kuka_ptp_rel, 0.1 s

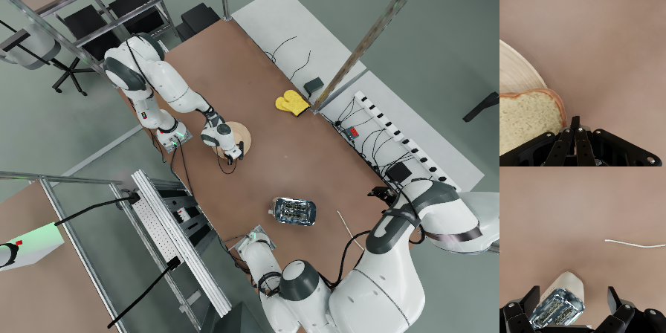R joints -2 6 -4 -88 0 90 -2, 572 -581 432, -5 0 -100, -7 -100 0, 89. L joints -16 18 -46 -142 -9 161 -15, 189 50 70, -17 -23 -96, -58 -77 29, 1. Camera 160 -191 1094, 11 13 -99, 79 -62 1

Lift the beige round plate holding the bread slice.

L: PTP_REL {A1 0.91, A2 0.20, A3 -0.02, A4 -0.47, A5 -0.10, A6 0.36, A7 1.00}
L: GRIP(0.5)
